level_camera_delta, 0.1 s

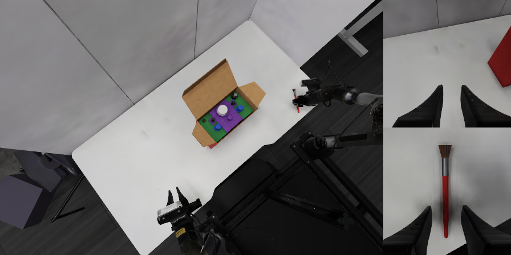R 552 919 313, -2 99 16, 100 0 9, 37. L -55 691 -93, -30 64 71, 92 -1 39, 22. Camera 948, 1 98 20, 100 -1 0

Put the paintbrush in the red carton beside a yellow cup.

R499510500501499500499 L500500500500500500499
